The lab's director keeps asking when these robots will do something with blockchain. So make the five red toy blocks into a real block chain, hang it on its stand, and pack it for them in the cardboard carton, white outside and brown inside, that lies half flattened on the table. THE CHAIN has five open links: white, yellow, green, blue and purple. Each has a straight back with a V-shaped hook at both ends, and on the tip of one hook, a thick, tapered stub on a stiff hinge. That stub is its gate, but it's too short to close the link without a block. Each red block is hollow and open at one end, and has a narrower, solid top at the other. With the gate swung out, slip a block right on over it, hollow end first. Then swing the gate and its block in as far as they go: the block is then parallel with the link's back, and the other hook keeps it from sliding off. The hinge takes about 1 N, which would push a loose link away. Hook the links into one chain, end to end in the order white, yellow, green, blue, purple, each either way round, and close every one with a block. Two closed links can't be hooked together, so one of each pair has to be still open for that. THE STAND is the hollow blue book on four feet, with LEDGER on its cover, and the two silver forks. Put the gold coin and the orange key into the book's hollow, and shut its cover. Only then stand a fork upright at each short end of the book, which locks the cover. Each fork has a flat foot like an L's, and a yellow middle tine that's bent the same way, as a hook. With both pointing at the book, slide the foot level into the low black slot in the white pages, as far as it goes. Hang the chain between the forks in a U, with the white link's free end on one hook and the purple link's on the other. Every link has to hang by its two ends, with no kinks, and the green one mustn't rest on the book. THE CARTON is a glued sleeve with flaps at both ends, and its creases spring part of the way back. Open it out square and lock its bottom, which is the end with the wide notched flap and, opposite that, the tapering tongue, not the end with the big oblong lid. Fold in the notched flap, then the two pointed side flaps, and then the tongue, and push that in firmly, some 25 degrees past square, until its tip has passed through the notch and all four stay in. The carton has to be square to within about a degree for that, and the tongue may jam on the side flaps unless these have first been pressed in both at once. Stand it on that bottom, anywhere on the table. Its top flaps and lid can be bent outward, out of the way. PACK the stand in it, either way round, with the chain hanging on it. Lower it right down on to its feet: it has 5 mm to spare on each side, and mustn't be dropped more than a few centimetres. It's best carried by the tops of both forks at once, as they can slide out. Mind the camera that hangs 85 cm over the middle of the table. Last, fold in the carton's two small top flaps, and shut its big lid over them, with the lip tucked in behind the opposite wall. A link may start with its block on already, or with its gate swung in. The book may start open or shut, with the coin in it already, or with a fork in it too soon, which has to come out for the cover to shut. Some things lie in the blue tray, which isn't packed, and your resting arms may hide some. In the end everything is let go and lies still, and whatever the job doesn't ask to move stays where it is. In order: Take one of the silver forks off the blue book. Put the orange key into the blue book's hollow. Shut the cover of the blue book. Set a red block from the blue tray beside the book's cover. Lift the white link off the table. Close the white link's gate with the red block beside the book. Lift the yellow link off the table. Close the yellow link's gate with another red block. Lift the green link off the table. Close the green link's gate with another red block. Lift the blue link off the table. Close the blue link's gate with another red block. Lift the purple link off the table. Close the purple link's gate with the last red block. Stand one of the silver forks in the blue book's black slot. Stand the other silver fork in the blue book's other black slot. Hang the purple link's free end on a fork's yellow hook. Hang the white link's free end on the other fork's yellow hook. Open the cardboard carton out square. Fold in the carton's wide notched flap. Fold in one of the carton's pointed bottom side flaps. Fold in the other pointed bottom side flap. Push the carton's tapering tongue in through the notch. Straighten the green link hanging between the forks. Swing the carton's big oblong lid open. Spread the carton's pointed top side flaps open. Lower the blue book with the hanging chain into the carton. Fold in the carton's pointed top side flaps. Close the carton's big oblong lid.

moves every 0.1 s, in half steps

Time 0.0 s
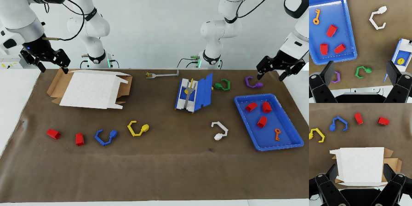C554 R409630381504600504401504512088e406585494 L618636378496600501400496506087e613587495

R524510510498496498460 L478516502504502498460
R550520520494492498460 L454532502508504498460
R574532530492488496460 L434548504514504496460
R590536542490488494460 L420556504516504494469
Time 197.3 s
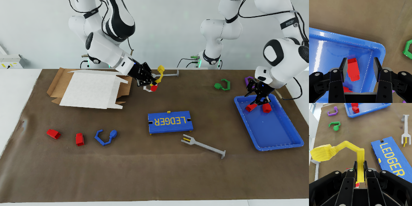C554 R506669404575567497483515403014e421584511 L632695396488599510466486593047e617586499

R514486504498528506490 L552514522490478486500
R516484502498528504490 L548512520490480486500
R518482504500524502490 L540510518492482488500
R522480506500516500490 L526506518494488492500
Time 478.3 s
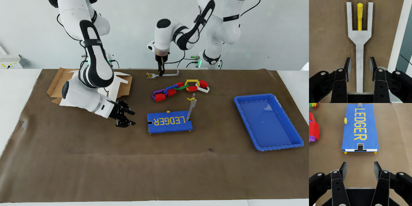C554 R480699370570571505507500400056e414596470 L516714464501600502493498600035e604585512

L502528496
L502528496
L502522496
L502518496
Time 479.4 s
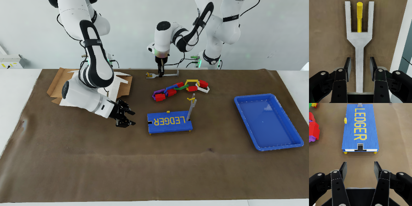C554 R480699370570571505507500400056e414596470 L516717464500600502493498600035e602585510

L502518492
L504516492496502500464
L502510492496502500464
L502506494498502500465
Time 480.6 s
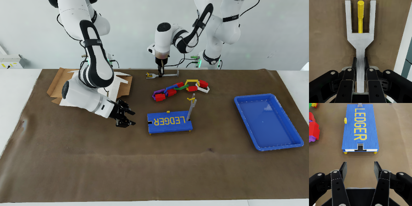C554 R480699370570571505507500400056e414596470 L516719464500600501493499600014e601585510

L502502498
L502502498
L502502498
L502502498
L502504498
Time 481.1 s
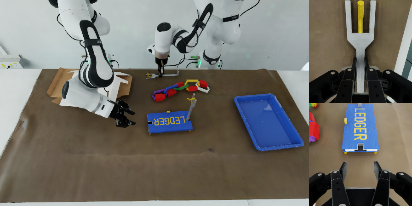C554 R480699370570571505507500400056e414596470 L516719464500600500494500600014e601585510

L504504498
L504504500
L504504500
R494482518500498496480 L504488500
R488464536500498490480 L504474500
R480438564502498484482 L504440500
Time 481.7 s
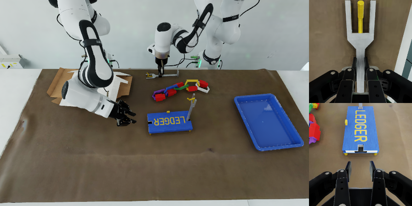C554 R481698371572569506508499400038e414595472 L516719463499600500494500600014e602585510

R468416590502500478500 L504408500
R458398616502500476500 L502370498500500502490
R452388632502500476500 L504342496500500506490
R460416610502502484500 L506368500
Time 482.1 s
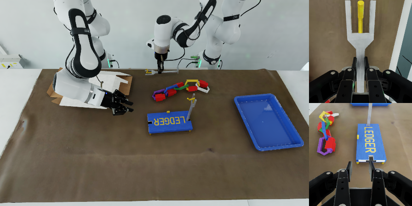C554 R477685381581559507509500400037e411590481 L514707462499600498494502600014e607585514

R462420610502502484500 L504374494502500516490
R464420614502502482500 L500380488502500528490
R474422616504500476500 L492376478504502538490
R482424616504502474500 L488370470502504548490
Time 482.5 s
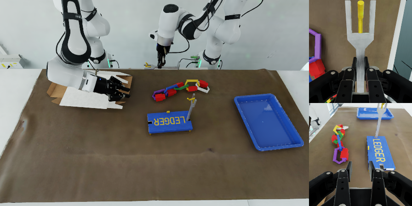C554 R474673393586550509510500400037e409585494 L513692457487599496491503600014e616585519

R512452596504502476500 L486370470502504552490
R538480578502502478500 L486378476500504552490
R542500560502502484500 L490404492502506542490
R552514548502500486500 L488408496502506542490
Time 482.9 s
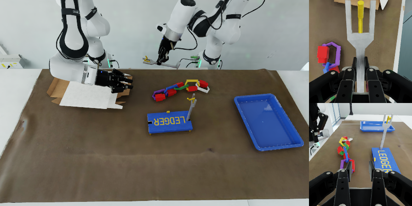C554 R479669401592539508509499400037e409584500 L510678448466594494490503599014e624586522

R558520538504500488500 L482406494502506544490
R548518528502502490500 L484418498502506540490
R530518520 L480422486500508544490
R512516514 L474424476500508548490
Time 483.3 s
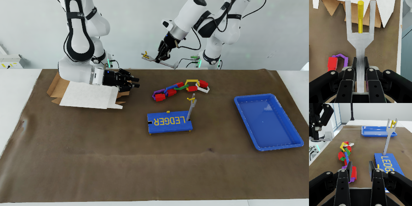C554 R486670404594534509510499400037e410584500 L507668443450586492489503599014e628586522

R502510510 L480440486500508540490
R500508510 L476450476502508540490
R500506510 L468456466502508544490
R500506510 L468460470500508538490
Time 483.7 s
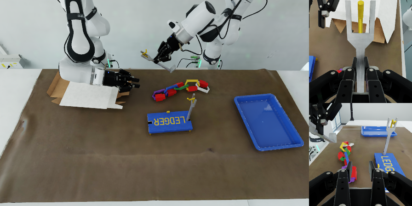C554 R486671404594534509509500400037e410584500 L505663435434575492490502599014e631587517

R500504510 L462470456500506540490
R500504508 L452472444500506542490
R500500508 L452474448500506536490
R500500506 L446472436498506538490
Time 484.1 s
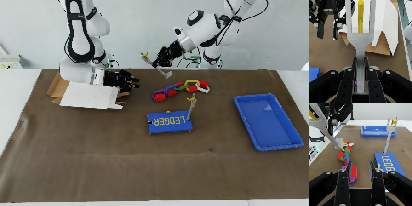C554 R486671405594534509509500400037e410584500 L502663427422562492490500599014e632587508

R498500506 L440466428498504542490
R498500506 L442464436496504538490
R498500506 L444464436496504536490
R498500506 L444460442496504532490
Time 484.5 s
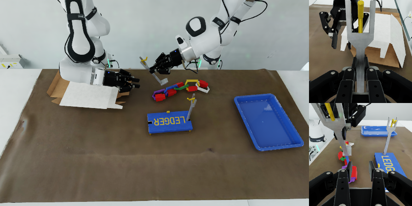C554 R486671405594534508509500400037e410584500 L498663418414550490489500599014e628588499

R498500506 L446456450496506532490
R500500506 L448456456496506530490
R500498506 L456456468496506524490
R498498506 L458456474496506522490
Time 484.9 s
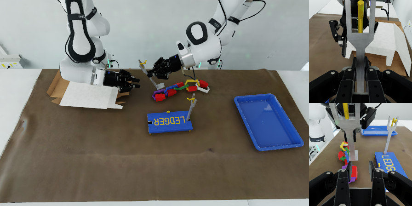C554 R486672405594534509509500400037e410584500 L495663412410542490489499599014e623587496

R498496504 L460456478496506522490
R496496504 L460456478496506524490
R496496504 L462456478494506524490
R498496504 L462456478494506522490
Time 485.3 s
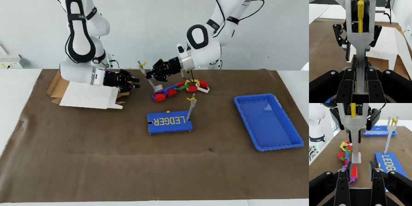C554 R486672405594534509509500400037e410584500 L494662409408538491489499599014e619587495

R498494504 L462456478494504522490
R498494504 L462454480494504520490
R498494504 L466456486494504518490
R498494504 L468454490494504516490
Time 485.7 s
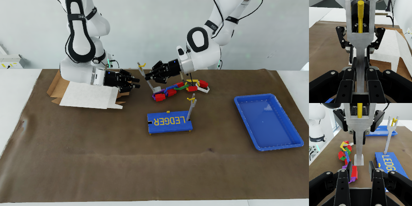C554 R486672405594534509509500400037e410584500 L493662407407535490489499599014e616587495

R498494504 L470454494496504516490
R498494504 L472452496496504516490
R498494504 L472454496496506516490
R498496504 L472454496496506516490
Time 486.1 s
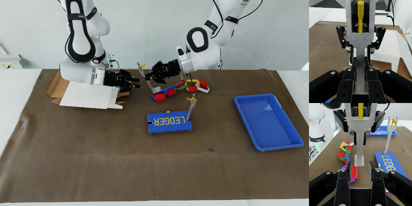C554 R486672405594534508509500400037e410584500 L492662407407535491489498599014e615587495

R498496504 L472454496496504516490
L472454496494504514490
L472454496494504514490
L472454496494504514490
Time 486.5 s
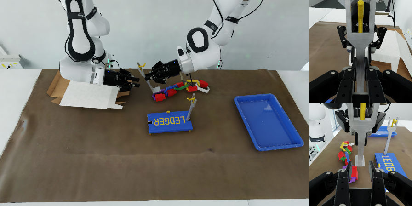C554 R486671406594534508509500400037e410584501 L492662407407535491490498599014e615587495

L472456496494504514490
L472456498496504514490
L472456498496504514490
L474456498496504514490
L474456496496504514490
L474456496496504514490
L474456496496504514490
L474456496496504514490
L474456496496504514490
L476462496496504512490
L484476498496502508490
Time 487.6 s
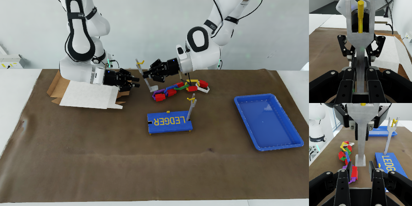C554 R486671406594534508509500400037e410584501 L490658406405530492491499600014e615587495

L492490500
L496496500
hold
hold
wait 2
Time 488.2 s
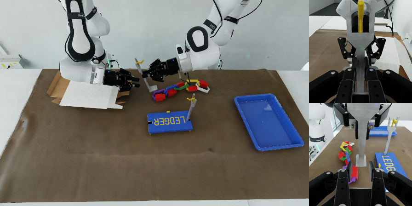C554 R486671406594534508509500400037e410584501 L489657406405529492491500600014e614587495

hold
hold
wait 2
R512504500
R522508500500498502500
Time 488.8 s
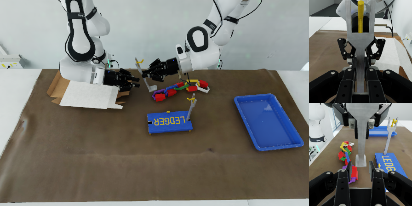C554 R486671406594534508509500400037e410584501 L489657406404528492491500600014e614587495

R538514502
R548518502500498504500
R540516500
R538518498
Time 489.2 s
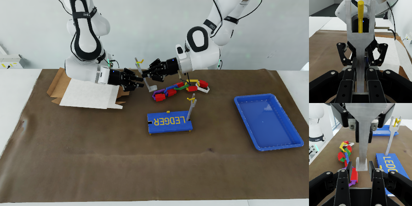C554 R491672407593536508509499400037e410584501 L489657406405528492491500600014e614587495

R534518496
R532518494
R530520494
R530520494
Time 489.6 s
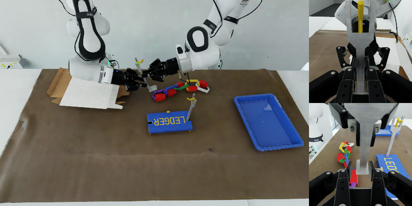C554 R495673407593536508508499400037e411584501 L489657406405528492491500600014e614587495

R528520492
R524518492
R524518492
R526518490
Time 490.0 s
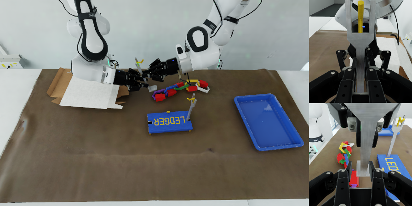C554 R497674408593536508508500400037e412584500 L489657406405528492491500600014e614587495

R524518490
R520516490
R516514488
R514512488
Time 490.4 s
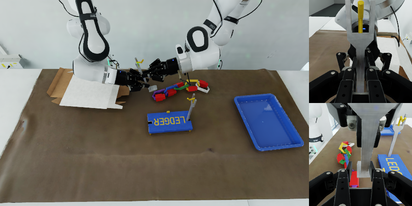C554 R498675408593536508508500400037e412584500 L489657406405528492491500600014e614587495

R514510486
R514510488500496500464
R514510488500496500464
R514510488500496500465
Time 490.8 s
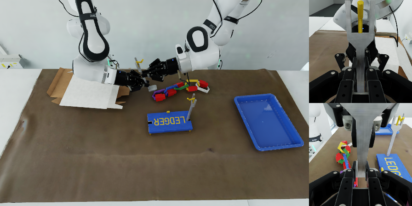C554 R498675407593537506507500400017e412584500 L489657407404528492492500600014e614587495

R516510494500494498481 L502500496
R516510496502492498486 L504500496
R516510498502494498486 L502500496
R516508498502494498486
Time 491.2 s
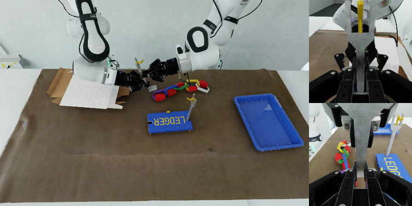C554 R498675407593537507507500400015e412584499 L489657406404528492492500600013e614587495

R514508500500494498490
R514508500500494498490
R514508500500494498490
R514508500500494498490
R514508500500494498490
R514508500500494498490
R512506502500494498490
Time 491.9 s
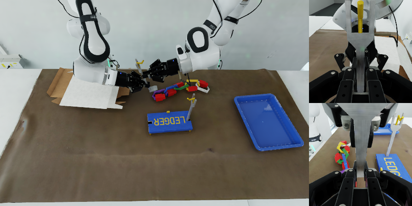C554 R498675406593537507508500400015e412585498 L489657406405529492491500600013e614587495

R510506504 L498494502
R508504504 L496494504
R508504504 L496494504
R508504504 L496494504
R508504506 L496494504
R508504506 L496494504
R508504506 L496494504
R508504506 L496494504
R508504506 L496494504
R508504506 L496494504
R508504506 L496494504
R508504506 L496494504500502500538
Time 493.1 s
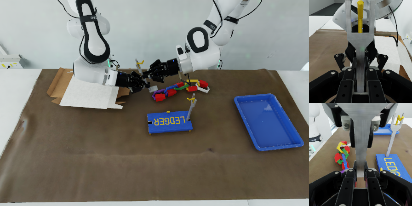C554 R499675406593537507508500400015e412585498 L490657406405529491491500600013e614587495

R508504506 L496494504500502500538
R508504506 L496494504500502500538
L500500506500500500526
R496498492 L504510506502500498513
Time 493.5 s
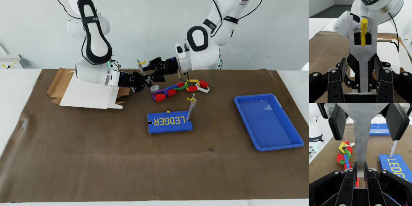C554 R501677408593536510510501400015e413585497 L488655406404528492492501600051e614587495

R492494490 L506512506
R492494490 L506512504
R492494492 L508512504
R492496492 L508512504
R492496494 L508512504
R490496494 L508512504
R490496494 L508512504
R492496494 L508512504
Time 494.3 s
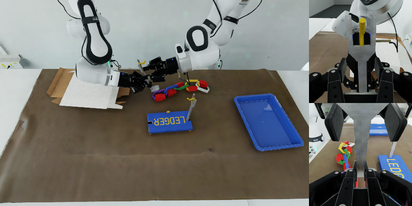C554 R501677407593536510510501401015e413585497 L488655406404528492492501600051e614587495

R490496494 L508512504
R490496494 L520506504
R490496494 L532498506
R490496494 L560484508
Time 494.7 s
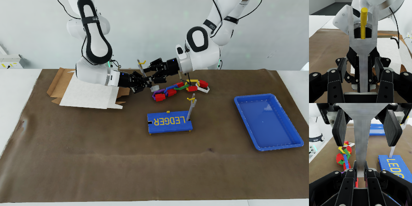C554 R501677407593536510510501401015e413585497 L490658405405531490490501600051e615587495

R490496494 L582470512
R492496494 L572464516504502506500
R494496496 L582456518504504508500
R496498498 L588460518504504506500
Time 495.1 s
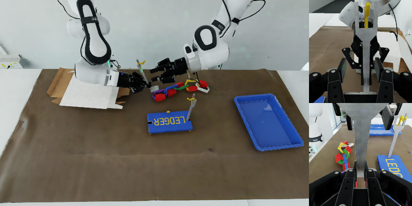C554 R500676407593536509510500400015e413585496 L500656404406532490490502600051e625588496

L596464516504504502500
L602466512504502500500
L604470508504502498500
L602472506504502498500
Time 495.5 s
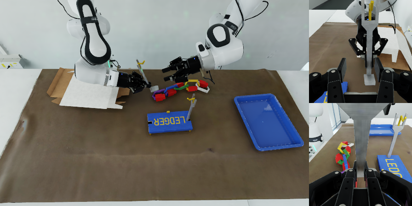C554 R500676406593536509510500400015e413585496 L515654402407536490490502599051e636589499

L576476512
L574480512506504498500
L578484512506506496500
L588484506506506494500
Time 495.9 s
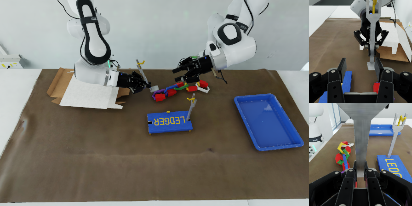C554 R500676406593536509510500400015e413585496 L527653400409539490490502599051e641591504

L572484508506504496500
L576482506506504496500
L578480506506504494500
L588480502506504492500
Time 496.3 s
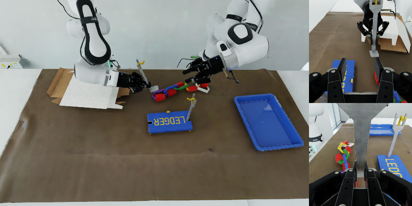C554 R500676406593536509510500400015e413585496 L538653398411544490490502600051e644591508

L572478504506502496500
L574480500506502496500
L578486498506504494500
L586488496506504492500
